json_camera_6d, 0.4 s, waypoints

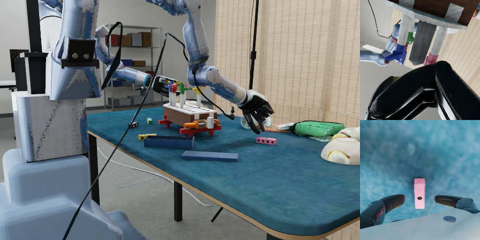R 272 36 1052, 23 97 4, 52 -15 84, 43, tips -8 91 122, -23 124 145, -25 79 89, -39 79 74, -58 82 68. L -24 -149 1334, 44 -3 -90, 88 21 42, 76, tips 7 79 136, 22 145 146, 24 77 86, 39 75 74, 56 75 66. Camera 266, 0 -98 -18
{"right": {"position": [0.272, 0.036, 1.052], "rotation": [-0.822, 0.173, 0.542, 0.522, -0.153, 0.839], "gripper": 0.043, "thumb": [-0.008, 0.091, 0.122], "index": [-0.023, 0.124, 0.145], "middle": [-0.025, 0.079, 0.089], "ring": [-0.039, 0.079, 0.074], "little": [-0.058, 0.082, 0.068]}, "left": {"position": [-0.024, -0.149, 1.334], "rotation": [-0.170, 0.978, -0.119, 0.882, 0.205, 0.424], "gripper": 0.076, "thumb": [0.007, 0.079, 0.136], "index": [0.022, 0.145, 0.146], "middle": [0.024, 0.077, 0.086], "ring": [0.039, 0.075, 0.074], "little": [0.056, 0.075, 0.066]}}

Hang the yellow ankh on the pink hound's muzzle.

{"right": {"position": [0.272, 0.036, 1.052], "rotation": [-0.822, 0.173, 0.542, 0.521, -0.152, 0.840], "gripper": 0.041, "thumb": [-0.008, 0.091, 0.122], "index": [-0.023, 0.124, 0.145], "middle": [-0.025, 0.079, 0.089], "ring": [-0.039, 0.079, 0.074], "little": [-0.058, 0.082, 0.068]}, "left": {"position": [-0.019, -0.149, 1.330], "rotation": [-0.163, 0.981, -0.109, 0.877, 0.194, 0.440], "gripper": 0.031, "thumb": [0.007, 0.079, 0.136], "index": [0.022, 0.145, 0.146], "middle": [0.024, 0.077, 0.086], "ring": [0.039, 0.075, 0.074], "little": [0.056, 0.075, 0.066]}}
